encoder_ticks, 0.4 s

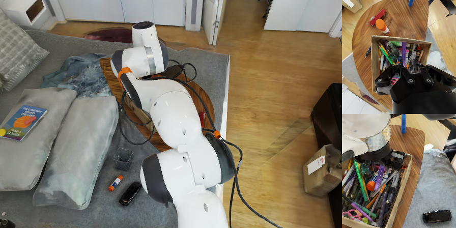R joints 6 29 1 -72 -2 98 -28, 686 73 121, -8 -5 -100, -59 81 1, 35. Camera -9 102 949, 59 -9 -80, -14 -99 0
2117,2384,2059,1232,2026,3157,1729,35

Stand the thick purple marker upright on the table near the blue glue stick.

2116,2429,2056,1290,2018,3139,1719,34
